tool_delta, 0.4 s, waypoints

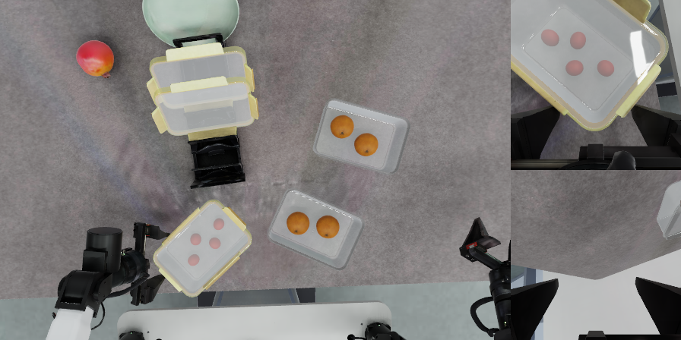R 460 679 -150, 24 68 69, -84 -21 50, 92. L -207 804 -227, 41 91 -4, -10 0 -100, 92. Camera 856, 0 100 -4, 100 0 0

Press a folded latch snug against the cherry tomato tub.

R500500500 L506489513500501500501
